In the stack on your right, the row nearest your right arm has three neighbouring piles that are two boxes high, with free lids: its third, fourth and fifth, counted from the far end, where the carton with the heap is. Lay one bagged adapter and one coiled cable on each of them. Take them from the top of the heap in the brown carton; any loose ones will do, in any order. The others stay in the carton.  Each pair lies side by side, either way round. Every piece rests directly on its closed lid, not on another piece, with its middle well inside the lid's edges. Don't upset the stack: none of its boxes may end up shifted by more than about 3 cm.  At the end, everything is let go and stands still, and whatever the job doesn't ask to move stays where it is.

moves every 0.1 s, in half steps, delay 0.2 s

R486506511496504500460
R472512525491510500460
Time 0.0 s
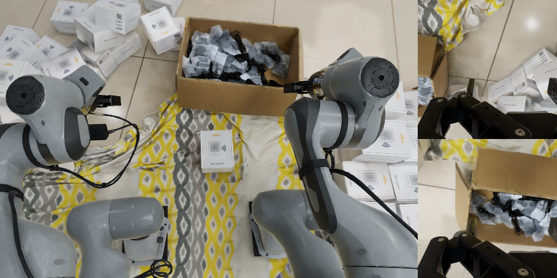C570 R567675355497588547400499495088e560631205 L413680345496590543400498495087e436631199

R447520546483516499460
R435522559478520499460
R417528570473524501470
R409530578472528503480
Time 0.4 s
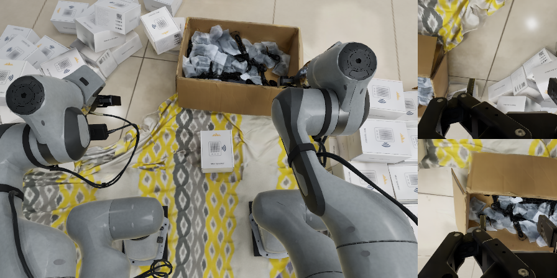C570 R560679360501592539400499503061e558623215 L413680345496590543400498495087e436631199

R405532583470528504490
R405534583469528506500
R405532583470530509500
R405530583470530509500
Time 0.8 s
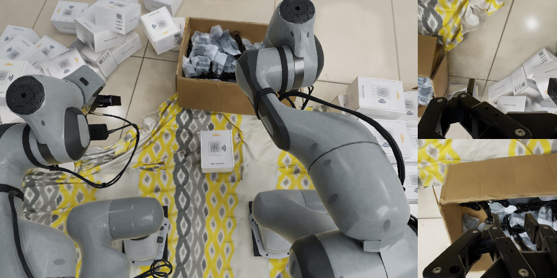C570 R538688377504599516403500525036e553607249 L413680345496590543400498495087e436631199

R403530582471528511500
R403530582470528513500
R403534582472530514500
R401534581474528515500
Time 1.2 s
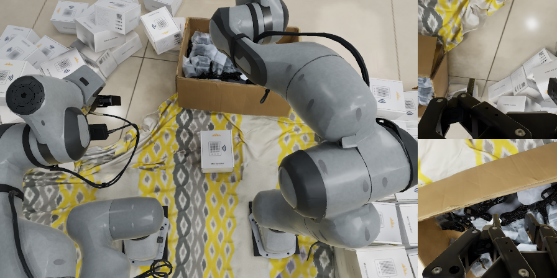C570 R518696394497600495411499546036e551607282 L413680345496590543400498495087e436631199

R403542577476526516500
R407548573476526516500
R422564557481522513500
R433576543486518511500
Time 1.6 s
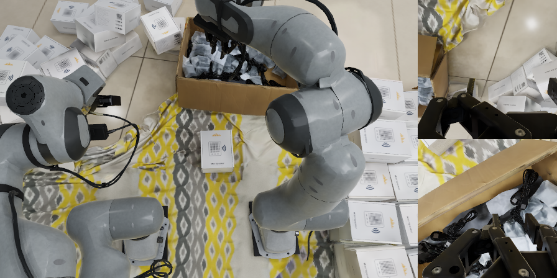C570 R499705409483596479422500563036e550618310 L413680345496590543400498495087e436631199

R459582513493510506500
R477584498
R491566491
R494548493
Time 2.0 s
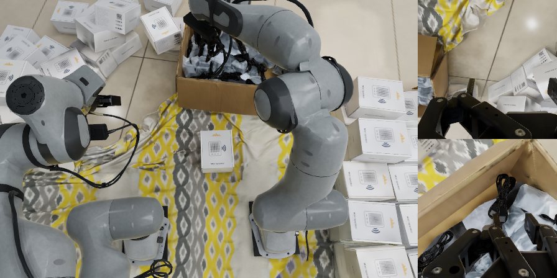C570 R489722414477594474428501569036e547628322 L413680345496590543400498495087e436631199

R496520498
R499506502
hold
hold
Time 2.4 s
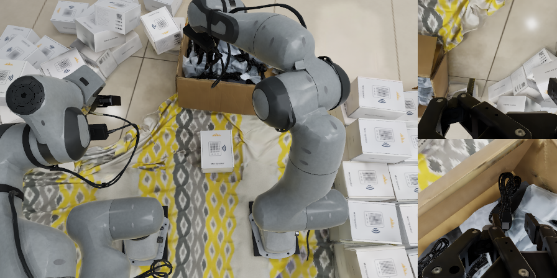C570 R489729413477594475428501569036e547629323 L413680345496590543400498495087e436631199

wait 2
R491524490
R484548482499498502500
R480564480
R483558484
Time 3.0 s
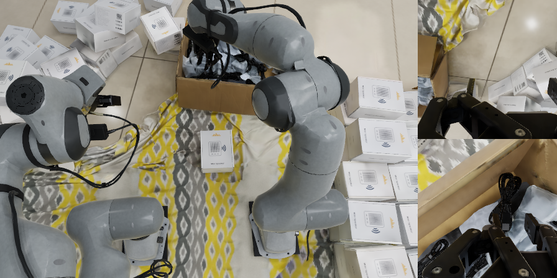C570 R487733411477594474427501568036e546629324 L413680345496590543400498495087e436631199

R490538489
R492528492
R493522495
R495522496
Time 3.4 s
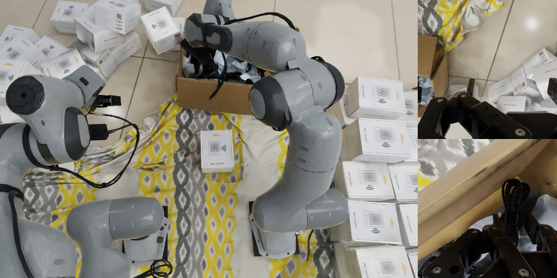C570 R484742408477594474427501568036e545631325 L413680345496590543400498495087e436631199

R495512498
hold
R500498500502500501464
R500498500500500500464
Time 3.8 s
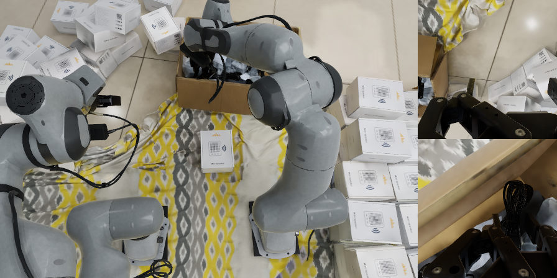C570 R484745408477594474427500568036e544632326 L413680345496590543400498495087e436631199

R501498498500500500467
R501498498500500500477
R500500500500500500480
R500500500500500500480
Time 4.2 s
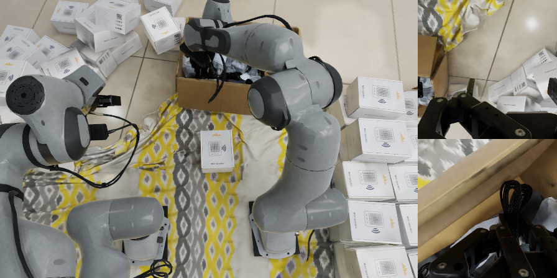C570 R484745408476594475427500568021e545632326 L413680345496590543400498495087e436631199

R503488503500500500480
R507474505
R509454509
R509444509
R510428507
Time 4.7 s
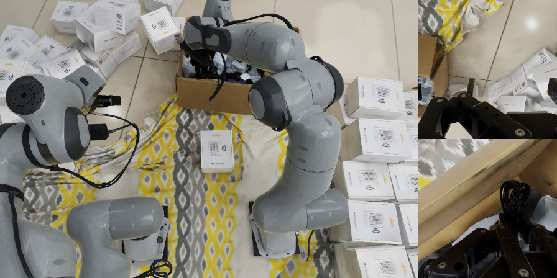C570 R485740409476594475427500568021e545630324 L413680345496590543400498495087e436631199

R509416504
R507416494
R504428486
R500466489
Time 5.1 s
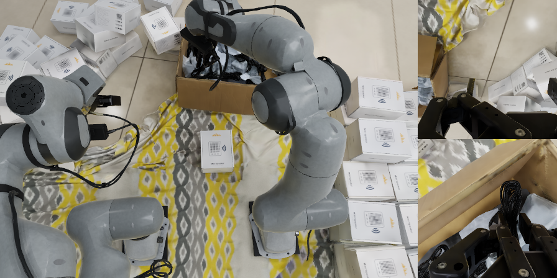C570 R486724409476594475427500568021e546626320 L413680345496590543400498495087e436631199

R502492496
R499508502
R500504504
hold
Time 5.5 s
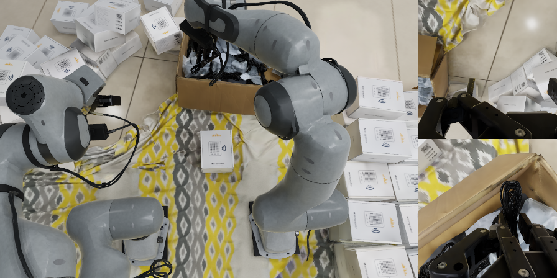C570 R487720408477594474427500568021e546624318 L413680345496590543400498495087e436631199

hold
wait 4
R502468490500512500490
R504434480501524498490
R534408452503538499490
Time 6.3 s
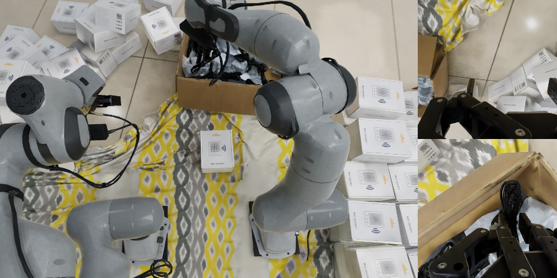C570 R487718408476594475429501571021e547621314 L413680345496590543400498495087e436631199

R563412432502548501490
R598444421502552501490
R607464420502552501490
R609482421502548501490
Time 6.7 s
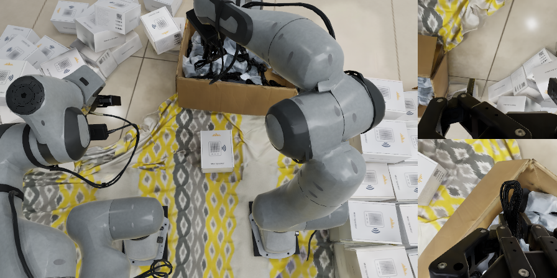C570 R499700397470594485455500589021e551611295 L413680345496590543400498495087e436631199

R611488422504544502490
R615490422503544499490
R613492423503544499490
R613490423502544501490
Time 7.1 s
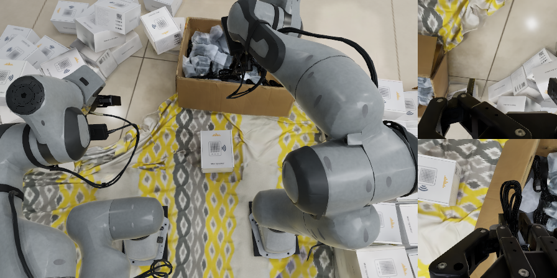C570 R522697381467594496488500599021e553605268 L413680345496590543400498495087e436631199

R615490424502544501490
R615490422502544501490
R613492421503544499490
R613492421503544499490
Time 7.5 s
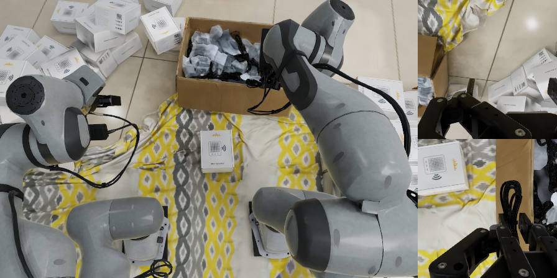C570 R546694366468595507521499598021e551607246 L413680345496590543400498495087e436631199

R615492422501544498490
R615490422500542500490
R615490422500542500490
R615490424500544500490
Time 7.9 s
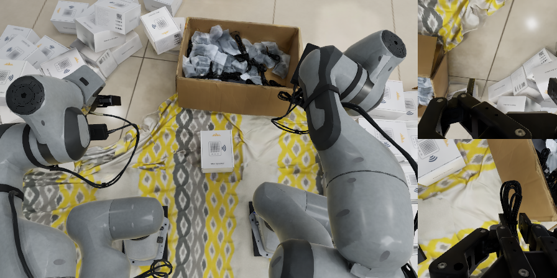C570 R571692351473595518551498586021e544614229 L413680345496590543400498495087e436631199

R613490423501544498490
R613492423501542498490
R613492423500542500490
R611492422500542500490
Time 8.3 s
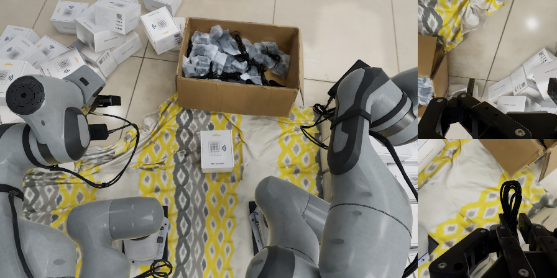C570 R596690335482595525576497565021e534619225 L413680345496590543400498495087e436631199

R612492420500542500490
R609494417500544500490
R608496414500544500490
R601500409500542500490
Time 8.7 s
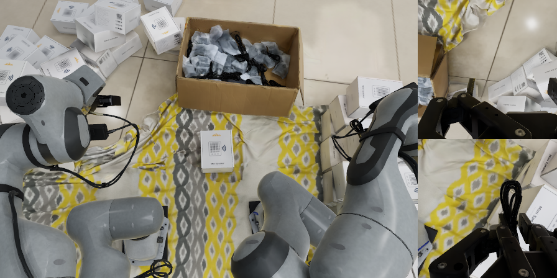C570 R619688318491595530593497537021e527619229 L413680345496590543400498495087e436631199

R596506402500542500490
R576536418501536498490
R560564434501528498490
R532596468501516498490
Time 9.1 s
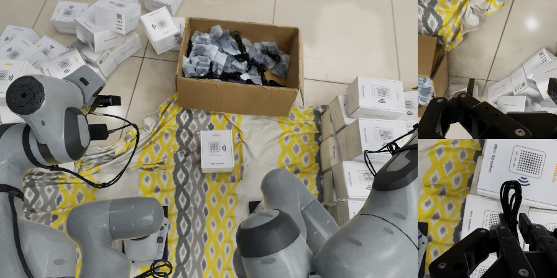C570 R639689298500595531600497507021e527616235 L413680345496590543400498495087e436631199

R518604484500506500490
R504602500
R504596502
R503572503
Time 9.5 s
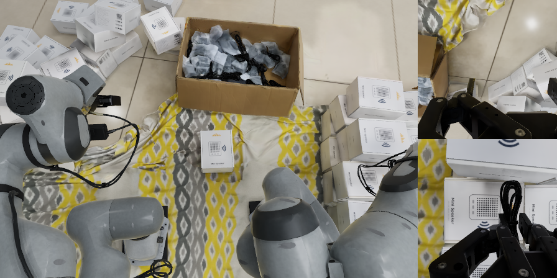C570 R643710293502595530600498500021e531613239 L413680345496590543400498495087e436631199

R500552504
R501530503
R498526504
R500516504
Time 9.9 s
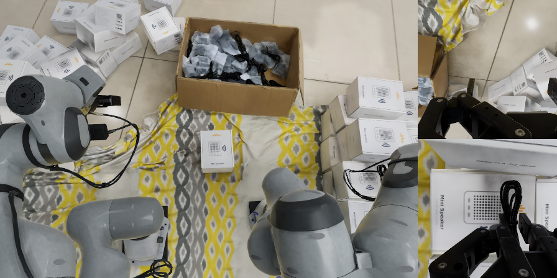C570 R643721293503595530600497500021e537611241 L413680345496590543400498495087e436631199

R500506504
R501500503503502499520
R499500502503502499520
R498500504503500499520
